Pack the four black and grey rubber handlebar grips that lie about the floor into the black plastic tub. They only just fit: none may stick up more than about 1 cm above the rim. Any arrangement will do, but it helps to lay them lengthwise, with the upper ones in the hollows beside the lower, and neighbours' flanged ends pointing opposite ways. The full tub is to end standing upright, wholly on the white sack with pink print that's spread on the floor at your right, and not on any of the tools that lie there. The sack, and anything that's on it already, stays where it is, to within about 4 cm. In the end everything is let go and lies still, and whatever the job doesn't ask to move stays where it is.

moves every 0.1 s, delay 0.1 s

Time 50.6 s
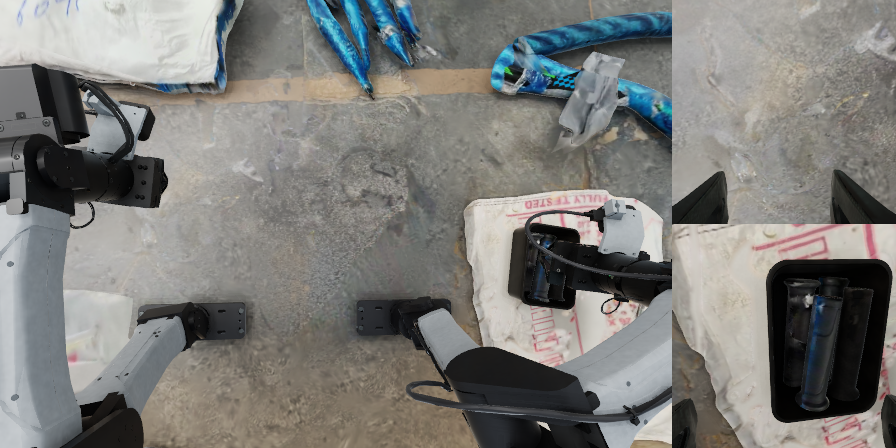C584 R615639243514598515599487489089 L439639274503598518599500486053

hold
hold
hold
hold
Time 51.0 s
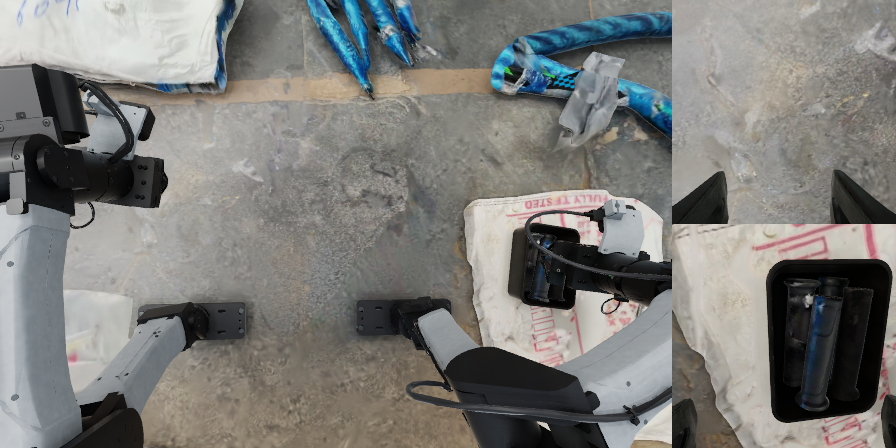C584 R615639243514598515599487489089 L439639274503598518599500486053

hold
hold
hold
hold
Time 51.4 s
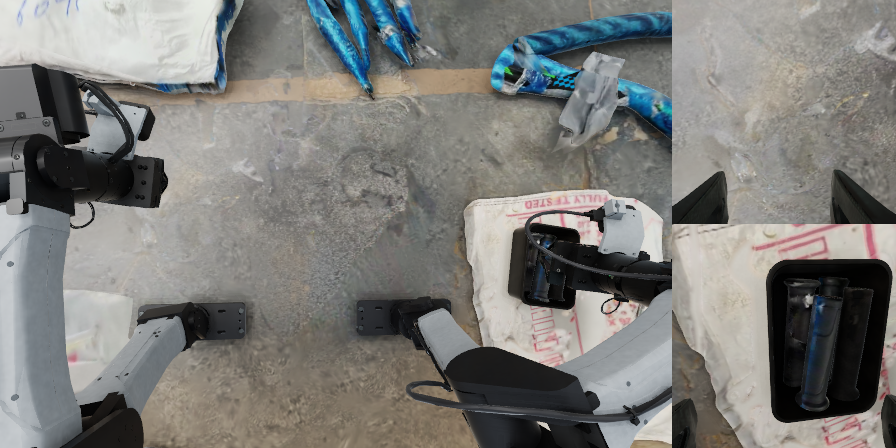C584 R615639243514598515599487489089 L439639274503598518599500486053

hold
hold
hold
hold
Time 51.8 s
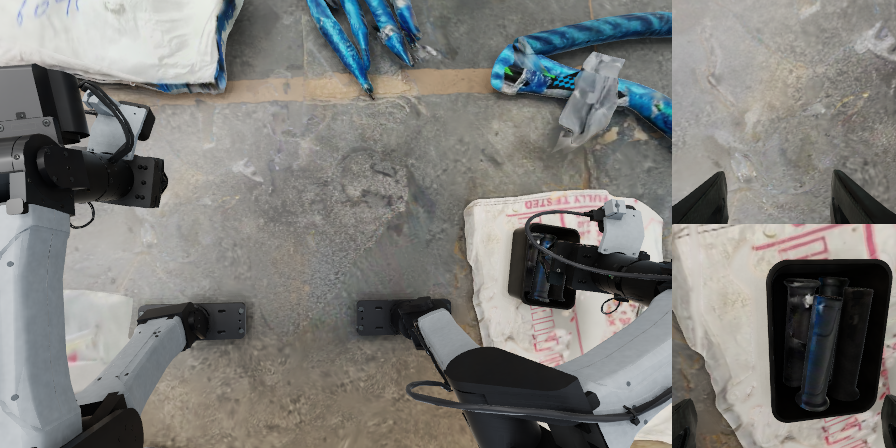C584 R615639243514598515599487489089 L439639274503598518599500486053

done
